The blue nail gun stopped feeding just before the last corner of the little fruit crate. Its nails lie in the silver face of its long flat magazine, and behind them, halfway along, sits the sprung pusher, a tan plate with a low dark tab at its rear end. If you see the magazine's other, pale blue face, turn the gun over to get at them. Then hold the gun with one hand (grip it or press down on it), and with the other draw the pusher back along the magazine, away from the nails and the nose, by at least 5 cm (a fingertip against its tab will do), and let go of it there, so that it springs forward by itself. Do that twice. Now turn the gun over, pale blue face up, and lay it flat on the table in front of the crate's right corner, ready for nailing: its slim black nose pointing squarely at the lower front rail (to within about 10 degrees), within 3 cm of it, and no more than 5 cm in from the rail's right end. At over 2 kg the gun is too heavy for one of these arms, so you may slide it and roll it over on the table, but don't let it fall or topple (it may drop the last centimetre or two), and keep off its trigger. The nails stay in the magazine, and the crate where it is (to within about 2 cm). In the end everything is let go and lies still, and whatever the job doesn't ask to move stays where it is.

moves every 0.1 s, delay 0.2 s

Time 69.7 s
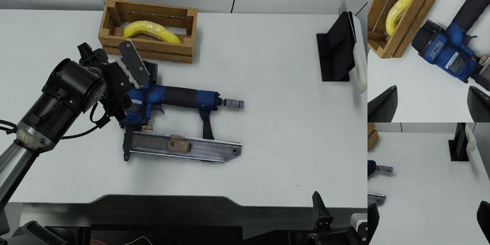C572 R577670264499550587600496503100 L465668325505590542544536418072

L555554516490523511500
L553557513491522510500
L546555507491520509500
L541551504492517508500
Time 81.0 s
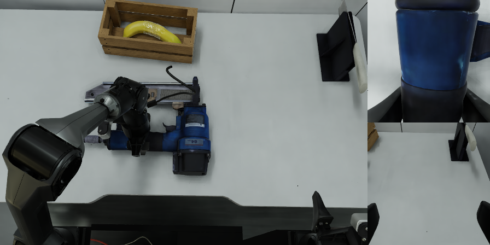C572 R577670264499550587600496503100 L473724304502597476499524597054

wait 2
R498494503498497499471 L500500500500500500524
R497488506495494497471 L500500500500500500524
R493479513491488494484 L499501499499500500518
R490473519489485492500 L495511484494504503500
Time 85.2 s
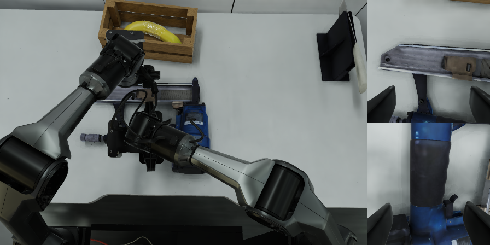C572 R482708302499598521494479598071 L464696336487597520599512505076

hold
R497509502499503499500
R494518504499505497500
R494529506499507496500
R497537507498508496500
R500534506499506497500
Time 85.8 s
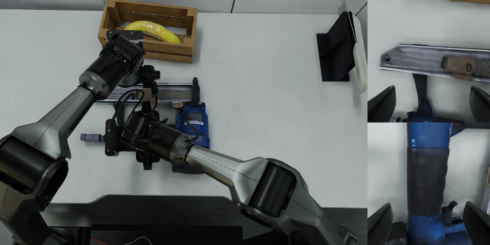C572 R479711303500598521496479598071 L464696336487597520599512505076

R501529507499504499500
R501519506
R500512506
R501507505
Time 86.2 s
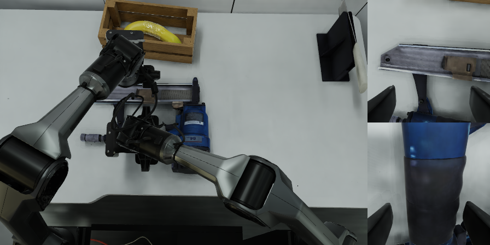C572 R479722304506598519499481598071 L464696336487597520599512505076

R503504504
R503503504
R503502504
R503502504
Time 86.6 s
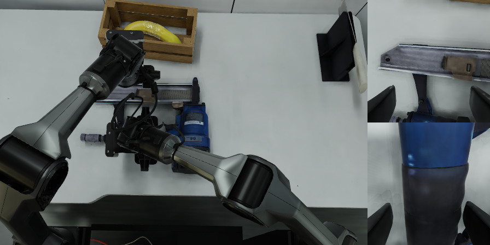C572 R479724304505598519499481598071 L464696336487597520599512505076

R503502504
R503502503
R502502501
hold
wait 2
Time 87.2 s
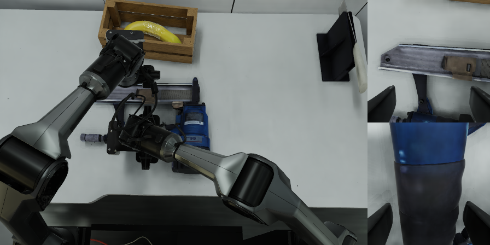C572 R479725305505598519501481598071 L464696336487597520599512505076

hold
R500499500500500500460 L503506503499501501500
R500499500500500500460 L507513506498501501500
R500499500500500500460 L512525509496502503500
R500499500500500500460 L515534510494503504500
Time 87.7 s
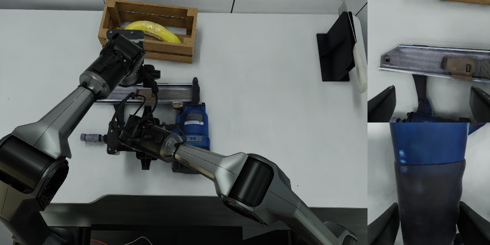C572 R479725305505598519501481598055 L464696337487597520599512505076

R500499500499500500460 L515534508494504504500
R500499500497500500460 L514530505495503503500
R500499500496500500490 L510521503497503502500
R499500500495500500490 L507515502498502501500
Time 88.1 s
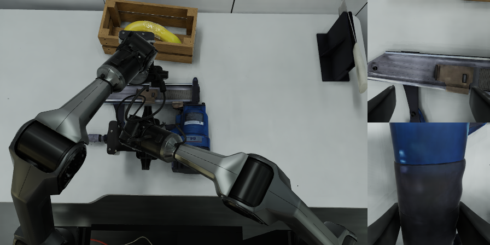C572 R479725305505598519501481598053 L468706340484597516599516502076

R499499500496500501490 L505509501
R499500500496499501490 L504505500
R500500500497499500490 L503503500
R500500500497499500490 L503503499
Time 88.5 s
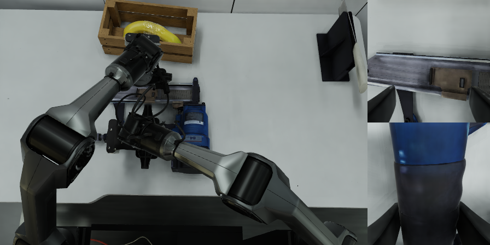C572 R479725305505598518502482598053 L469710341483598514599517500076

L504503499
L503503499
L503503499
L502502500
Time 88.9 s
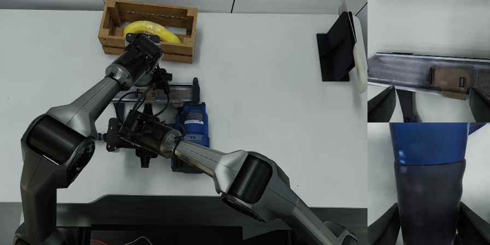C572 R479725306505599516502484599053 L470710341483598514599517500076

hold
hold
hold
hold
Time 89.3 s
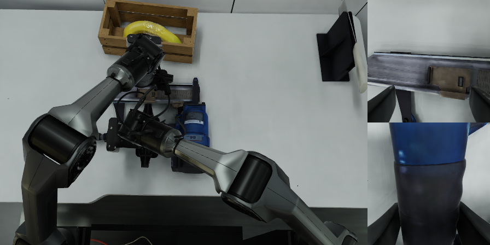C572 R479725306505599515502485599053 L470711340483598513598518499076

R501501498500500500490 L505508502500500500460
R503500498500501500490 L509516503499500501460
R503500498 L512522503499500501460
R504501498 L512525503499500501460
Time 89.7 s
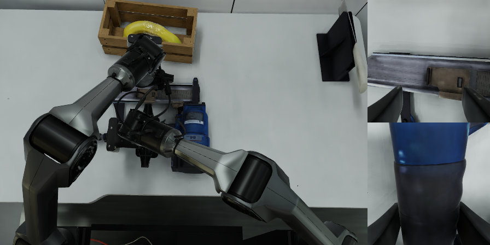C572 R479725306505599515502485599054 L471712341482598513598518499051

R504501498 L510525503500499500472
R504500498 L508525503501499499491
R504500498 L504521503
R504500498 L500518501
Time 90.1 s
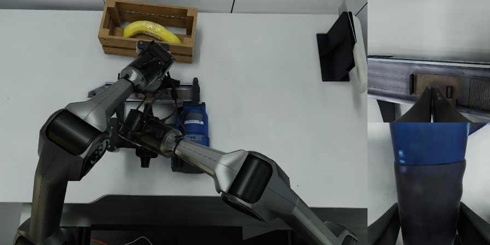C572 R479725306505599515502485599054 L474720341481598511598519498000

R503500498 L487513499
R502500498 L475512497
R502500498 L456514495
R502500499 L440515495497499502500
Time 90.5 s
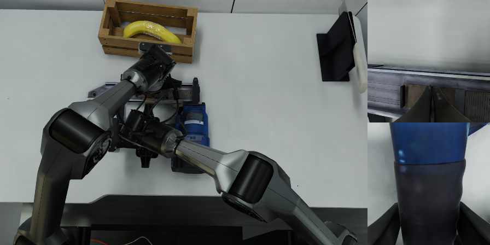C572 R479725305504599515502485599054 L475723343483597515599517498000

R502500499 L433516494497499502500
R502500499 L431516493496499502500
R502500499 L441514493496498503500
R502500499 L452513492495498503500
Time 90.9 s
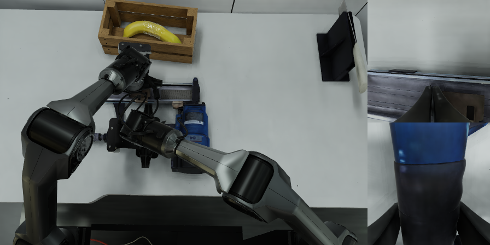C572 R479725305504599515502485599054 L461724344486598517599515498000

R502500499 L469512491496498503500
R502500499 L478511491496499503500
R502500499 L483510491496499503500
R502500499 L483510491495499503500
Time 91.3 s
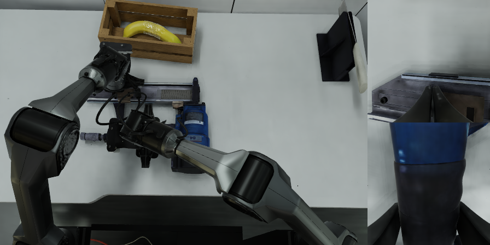C572 R479725305504599515502485599054 L451725345485598517599515498000

L483510491495498503500
L483510491496498503500
L485510491496498503500
L487510491496499502500
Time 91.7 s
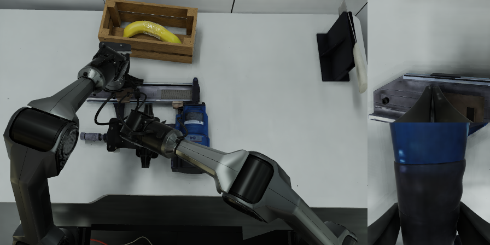C572 R479725305504599515502485599054 L450725345485598517599515498000

L488509491496499502500
L488509491496499502500
L489509491496498502500
L489509491496498502500
L493492489496499502500
L498475488496499502500
L513471489496499502500
L528470492497498502500
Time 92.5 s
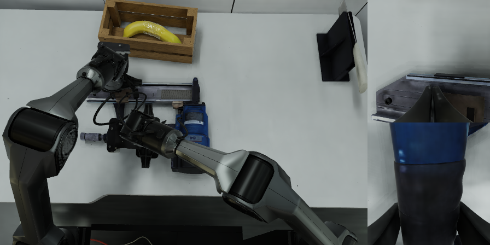C572 R479725305504599515502485599054 L450725344485597516599516498000

L551477496
L567481498
L565490497
L558495495
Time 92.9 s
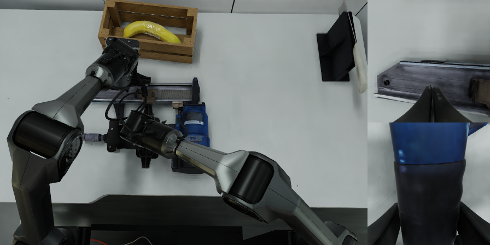C572 R479725305504599515501485599054 L458717342481597513598519497000

L538506495
L521514495
L510518495
L506519497
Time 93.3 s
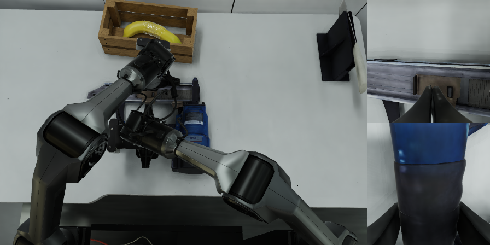C572 R479725305504599515501485599054 L474717341480597513598520497000

L503516498
L500513499
L490509499
L479509497
